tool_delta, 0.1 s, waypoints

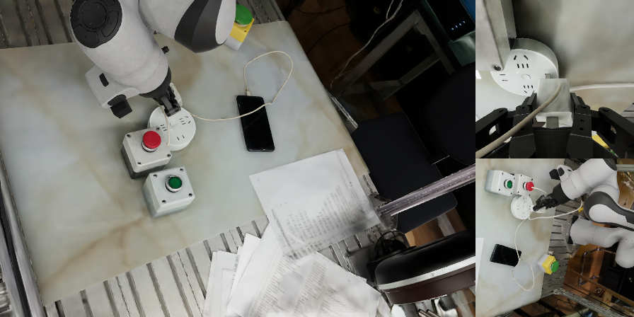R 126 666 476, 45 83 32, -55 -2 83, 39. Camera 749, 35 82 45, 92 -39 0

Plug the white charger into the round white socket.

R507500510500500500461
